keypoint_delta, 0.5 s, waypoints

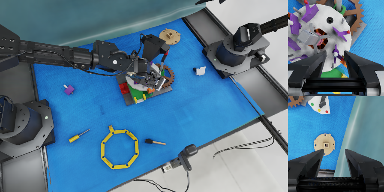R 194 348 588, -57 81 13, -58 -51 64, 39. L 28 527 351, 26 88 40, 83 0 -55, 31. Camera 646, 2 89 46, 100 -2 0

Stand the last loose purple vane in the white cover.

R500500500502502498497497503 L496488495505498498498499504
